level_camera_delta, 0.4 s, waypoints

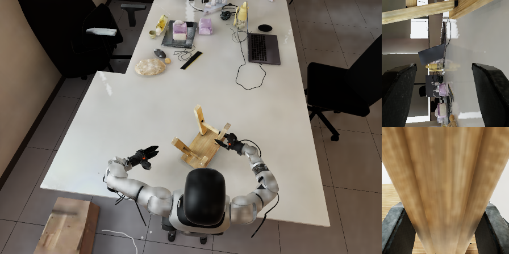R 163 938 508, -81 19 56, 55 -11 83, 35. L -139 943 438, 84 10 53, -6 99 -9, 39. Camera 1057, 2 86 52, 100 -3 0

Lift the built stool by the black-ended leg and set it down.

R506529499483500512465 L500500500500500500501
